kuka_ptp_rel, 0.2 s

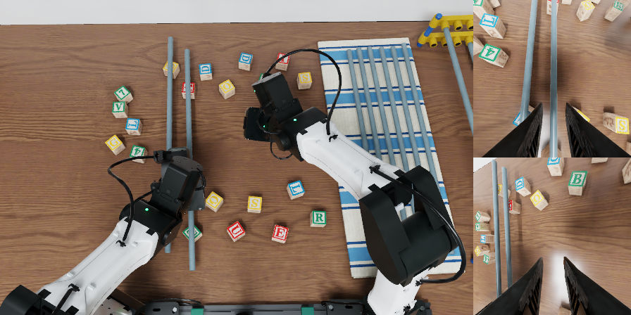R joints 30 110 74 -22 -4 33, 410 -14 97, 44 31 -84, 3 -94 -33, 30. L joints -29 74 31 -14 -12 -30, 279 140 80, 57 -7 -82, 5 -99 12, 31. Camera 17 31 925, 35 0 -94, -1 -100 0

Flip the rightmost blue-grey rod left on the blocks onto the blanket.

R: PTP_REL {A1 1.86, A2 4.27, A3 5.29, A4 -0.51, A5 -1.19, A6 2.60}
R: GRIP(30.7)
